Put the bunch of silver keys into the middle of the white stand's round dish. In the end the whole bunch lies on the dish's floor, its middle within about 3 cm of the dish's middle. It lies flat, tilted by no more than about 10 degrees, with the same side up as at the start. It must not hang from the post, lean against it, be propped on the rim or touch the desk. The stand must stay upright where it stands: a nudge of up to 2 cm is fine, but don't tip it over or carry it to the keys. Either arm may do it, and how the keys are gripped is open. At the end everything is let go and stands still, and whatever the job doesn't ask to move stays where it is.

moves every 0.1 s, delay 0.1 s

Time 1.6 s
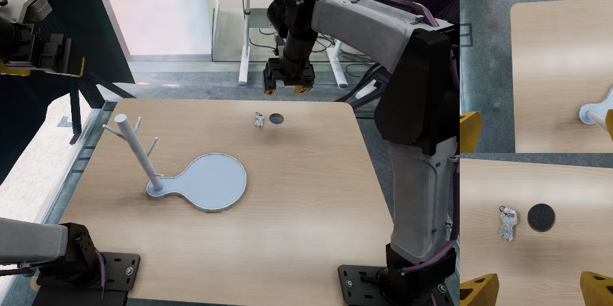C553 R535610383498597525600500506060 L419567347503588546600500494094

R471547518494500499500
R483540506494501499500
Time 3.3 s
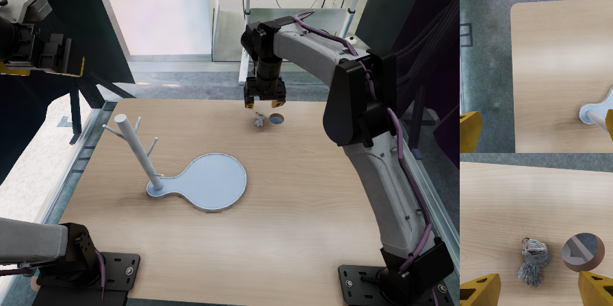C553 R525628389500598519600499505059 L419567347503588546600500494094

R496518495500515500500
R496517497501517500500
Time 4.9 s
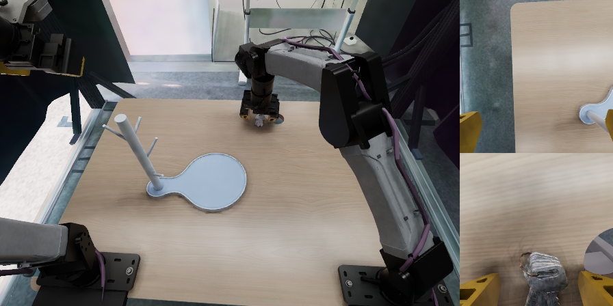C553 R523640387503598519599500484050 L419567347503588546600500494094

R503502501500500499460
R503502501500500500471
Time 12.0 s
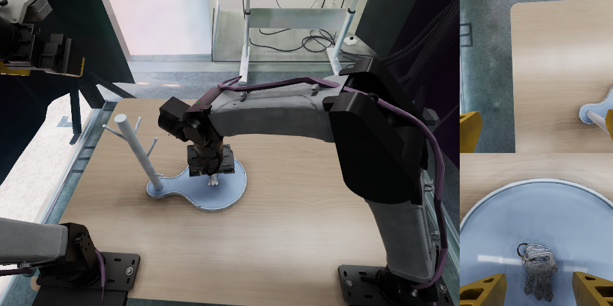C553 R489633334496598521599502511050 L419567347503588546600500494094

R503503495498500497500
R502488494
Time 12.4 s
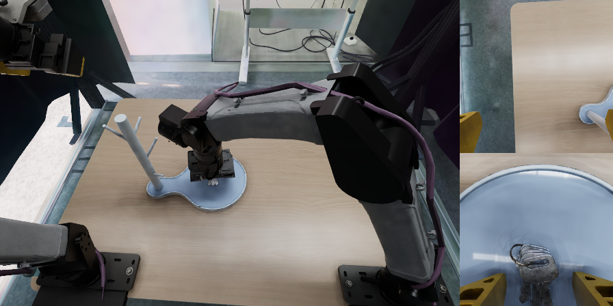C553 R490636332500598518599498511050 L419567347503588546600500494094

R500432490
R502429490502501503500
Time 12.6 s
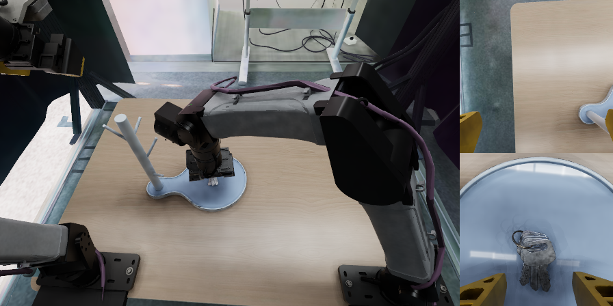C553 R489631331501598518599497511050 L419567347503588546600500494094

R506446492
R509465494
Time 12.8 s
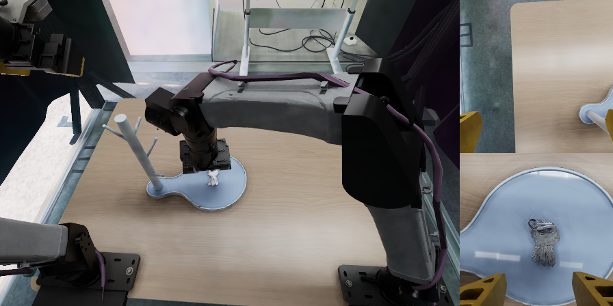C553 R488622330498598519599500511050 L419567347503588546600500494094

R509480496
R506484498
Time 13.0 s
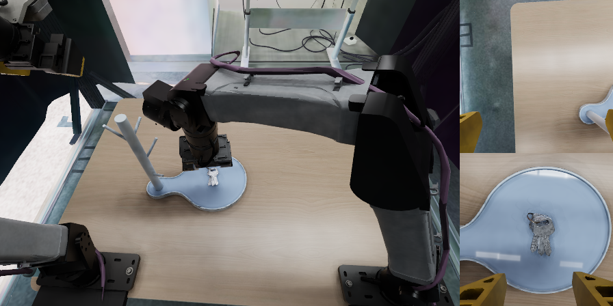C553 R489619329499598519599499511050 L419567347503588546600500494094

R503484499
R502484500
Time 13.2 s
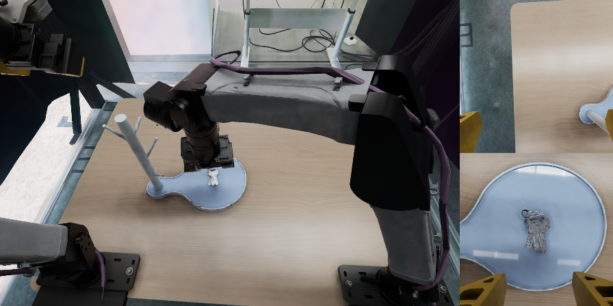C553 R490619328501598518599498511050 L419567347503588546600500494094

R501484500
R500485501
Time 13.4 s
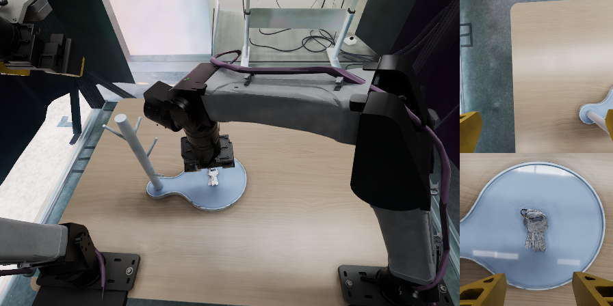C553 R490618328501598518599497510050 L419567347503588546600500494094

R499489501
R499495501
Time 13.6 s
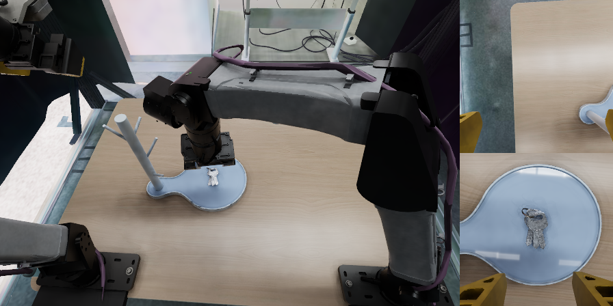C553 R490616328499598519599499510050 L419567347503588546600500494094

hold
R501503500
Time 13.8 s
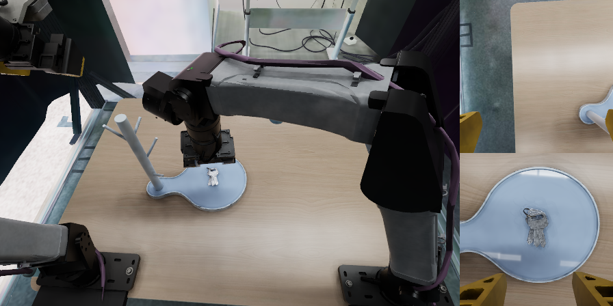C553 R490614328498598520599500510050 L419567347503588546600500494094

R501503500
R501503500
R501503500
R500503500
R500503500
R500503500
R500503500
R500503500
R500503500
R500503500
R500503500
R500503500
R500503500
R500503500
R501503500
R501503500
R500503500
R500503500
R500502500
R501502500
R500502500
R500502500
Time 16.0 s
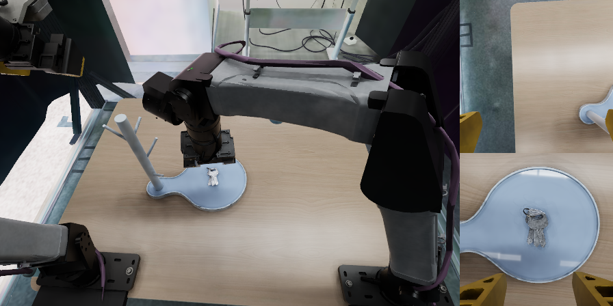C553 R490614328498598520599500510050 L419567347503588546600500494094

hold
hold
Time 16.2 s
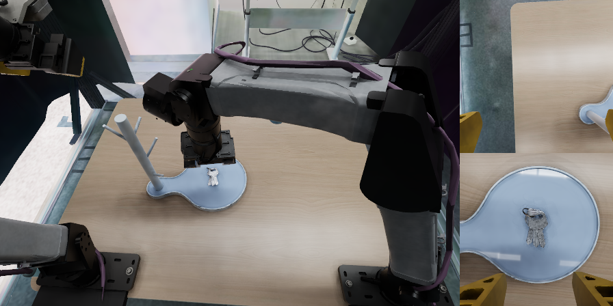C553 R490615328499598519599499510050 L419567347503588546600500494094

done
